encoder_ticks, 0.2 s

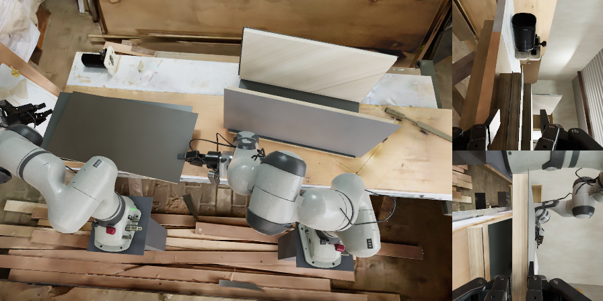R joints -80 -45 143 -136 163 94 114, 238 181 75, 3 100 -9, 0 9 100, 20. L joints 66 82 3 -50 -68 63 47, 444 835 41, 54 -84 2, 0 2 100, 53. Camera -193 -21 1274, 37 1 -93, 7 -100 2
1136,1540,3678,500,3907,3120,3346,20,2803,2982,2088,1476,1278,2764,2585,53

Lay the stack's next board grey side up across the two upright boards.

1117,1603,3694,509,3877,3182,3333,0,2803,2982,2088,1476,1278,2764,2585,53
